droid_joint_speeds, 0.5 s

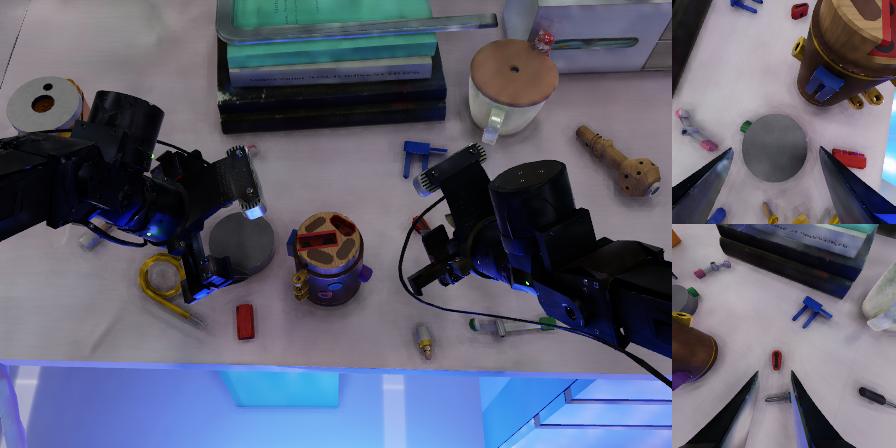R joints 29 91 41 7 -5 -4, 346 -107 40, 59 40 -70, 56 -83 0, 33. L joints -14 103 61 -26 25 52, 341 124 33, 17 -53 -83, -95 -30 -1, 87. Camera 6 3 682, 48 1 -88, 0 -100 -1

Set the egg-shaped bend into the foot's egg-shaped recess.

[0.00, 0.00, 0.00, 0.00, 0.00, 0.00, 0.63, 0.04, -0.05, 0.02, -0.09, 0.01, 0.04, 0.00]
